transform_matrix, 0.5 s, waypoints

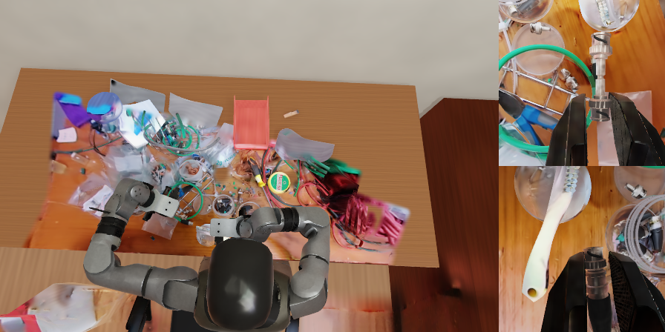R 172 58 83, 16 47 -87, 98 1 19, 14. L 200 220 106, -14 -45 -88, -95 31 -1, 14. Camera 48 -2 1051, 31 1 -95, 5 -100 1
right matrix: -0.100 0.982 0.161 0.172 0.881 0.012 0.473 0.058 0.462 0.190 -0.866 0.083; gripper: 0.014
left matrix: -0.277 -0.950 -0.142 0.200 -0.839 0.311 -0.447 0.220 0.469 -0.005 -0.883 0.106; gripper: 0.014

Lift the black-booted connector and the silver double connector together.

right matrix: 0.047 0.999 0.023 0.196 0.921 -0.052 0.387 0.143 0.388 0.003 -0.922 0.068; gripper: 0.000
left matrix: -0.392 -0.907 -0.156 0.166 -0.785 0.418 -0.457 0.272 0.479 -0.057 -0.876 0.095; gripper: 0.000
